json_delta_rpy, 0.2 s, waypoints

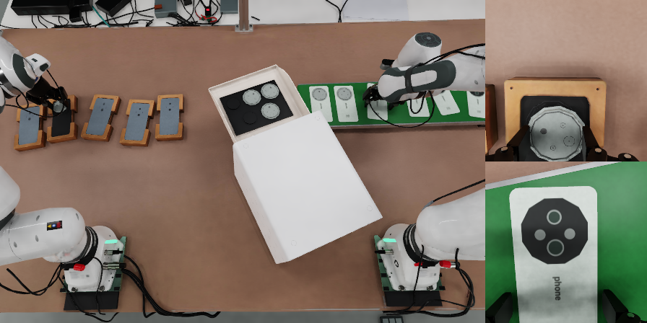R 520 -511 46, -1 0 -100, -16 -99 0, 89. L 549 759 46, 0 0 -100, 19 -98 0, 53. Camera -76 3 1047, 35 2 -94, -1 -100 -2

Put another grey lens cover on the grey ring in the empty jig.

{"right": {"position": {"x": -0.1, "y": 0.1, "z": -0.2}, "grip": 1.00}, "left": {"position": {"x": 0.3, "y": 2.4, "z": -4.0}, "grip": 0.47}}
